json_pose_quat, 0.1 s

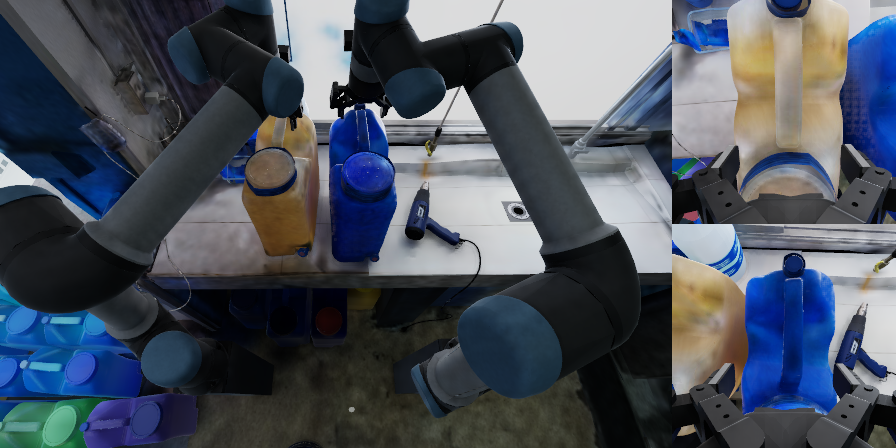R 486 -58 509, 26 1 -96, 3 -100 0, 85. L 500 151 458, 0 0 -100, -6 -100 0, 85. Camera -85 15 1028, 48 -2 -88, -1 -100 1
{"right": {"position": [0.486, -0.058, 0.509], "rotation": [0.002, -0.991, -0.016, -0.133], "gripper": 0.085}, "left": {"position": [0.500, 0.151, 0.458], "rotation": [0.001, -1.000, 0.028, -0.001], "gripper": 0.085}}

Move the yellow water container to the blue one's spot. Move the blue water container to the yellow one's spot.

{"right": {"position": [0.485, -0.059, 0.504], "rotation": [0.001, -0.991, -0.016, -0.130], "gripper": 0.079}, "left": {"position": [0.500, 0.151, 0.455], "gripper": 0.079}}
